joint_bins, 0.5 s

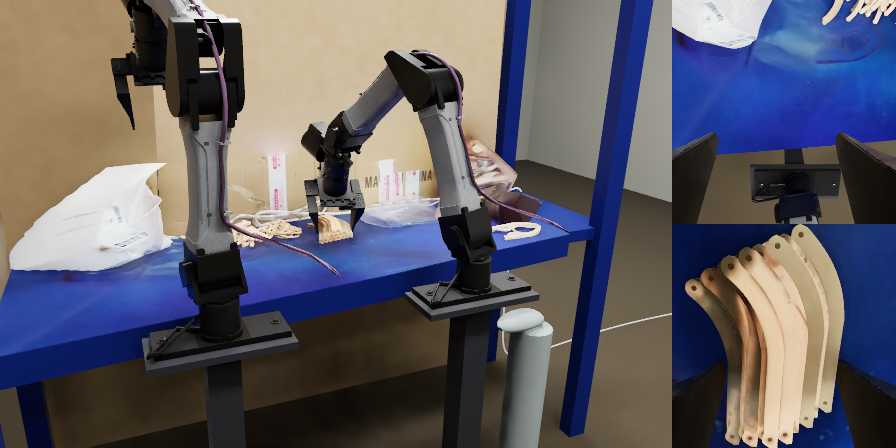R joints 20 110 70 -24 16 29, 398 -114 18, 48 -12 -87, -22 -98 1, 80. L joints 11 86 112 -88 6 9, 275 270 306, 48 -1 -88, 0 -100 1, 87. Camera -814 358 455, 88 -35 -32, -37 -93 0

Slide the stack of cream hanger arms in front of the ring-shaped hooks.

128 128 129 127 128 128 210 128 128 128 128 128 128 255
